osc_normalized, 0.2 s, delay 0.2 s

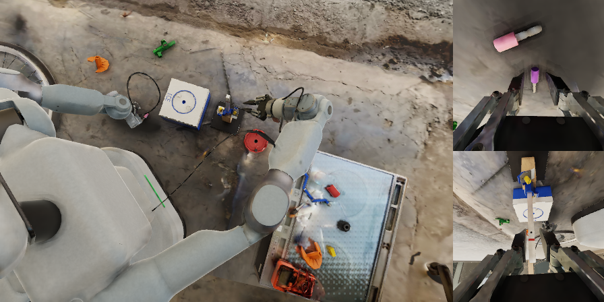R 528 63 315, -41 59 -70, -81 -58 -1, 23. L 119 421 13, 0 26 -97, -100 0 0, 35. Camera 319 -126 1253, 6 9 -99, 83 -56 0

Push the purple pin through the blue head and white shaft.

[0.000, 0.000, 0.000, 0.000, 0.000, 0.000, 0.54, 0.001, 0.001, 0.000, 0.002, -0.003, 0.006, 1.00]
